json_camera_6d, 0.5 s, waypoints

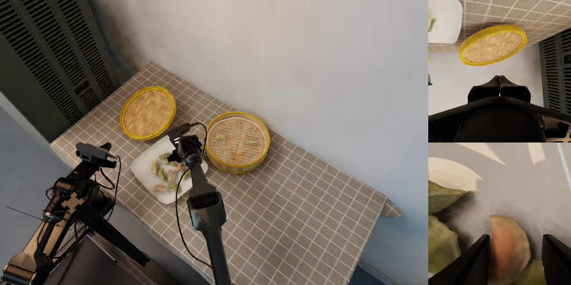R -129 52 1186, -20 23 95, 85 -44 28, 34. L -389 14 1052, 27 -58 77, -95 -31 10, 0. Camera 1061, 0 -52 -85
{"right": {"position": [-0.129, 0.052, 1.186], "rotation": [-0.483, -0.869, 0.107, 0.854, -0.440, 0.279], "gripper": 0.034}, "left": {"position": [-0.389, 0.014, 1.052], "rotation": [-0.175, 0.755, 0.632, -0.946, -0.308, 0.105], "gripper": 0.000}}

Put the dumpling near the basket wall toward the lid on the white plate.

{"right": {"position": [-0.129, 0.045, 1.181], "rotation": [-0.469, -0.880, 0.076, 0.858, -0.433, 0.276], "gripper": 0.034}, "left": {"position": [-0.389, 0.014, 1.052], "rotation": [-0.181, 0.752, 0.634, -0.945, -0.311, 0.099], "gripper": 0.000}}
